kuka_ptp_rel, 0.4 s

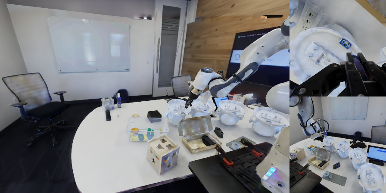R joints -62 36 60 -132 -89 154 32, 577 35 257, 41 -3 -91, -52 82 -25, 14. Camera -150 634 655, 89 -29 -35, -29 -96 3

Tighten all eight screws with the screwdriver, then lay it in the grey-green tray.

PTP_REL {A1 -0.11, A2 0.17, A3 0.15, A4 -0.03, A5 -0.20, A6 -0.12, A7 0.13}
GRIP(0.0)
